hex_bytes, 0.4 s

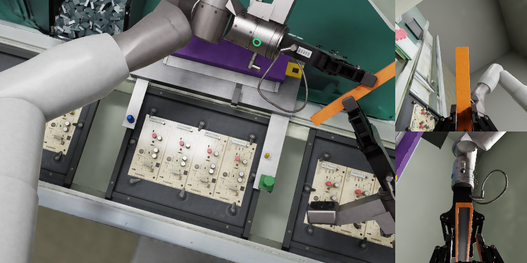R 220 671 191, -45 -21 87, -33 -87 -37, 38. L 241 652 224, 88 -10 -47, -31 -87 -39, 22. Camera 854, -2 98 22, 100 2 0

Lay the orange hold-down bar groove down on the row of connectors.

8028088007F68027FE64A8047F87F98018097F9FFF
